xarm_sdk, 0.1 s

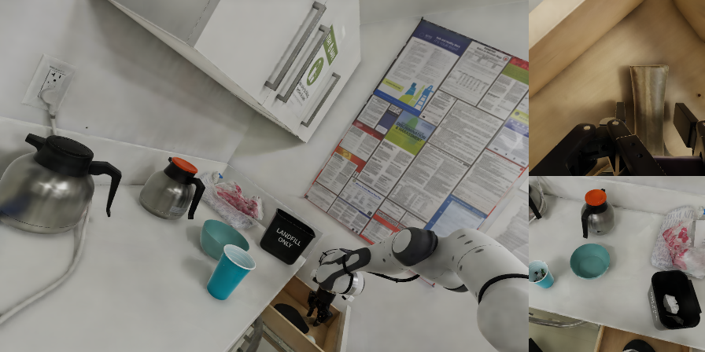R 525 -506 -145, -5 -20 -98, -97 23 0, 48. Camera 62 665 425, 70 -70 -14, -54 -65 53
arm.set_servo_cartesian([525.0, -506.0, -145.2, 179.9, -11.9, -103.3])
arm.set_gripper_position(466)

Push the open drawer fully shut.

arm.set_servo_cartesian([525.3, -500.3, -118.0, 180.1, -11.9, -103.3])
arm.set_gripper_position(459)
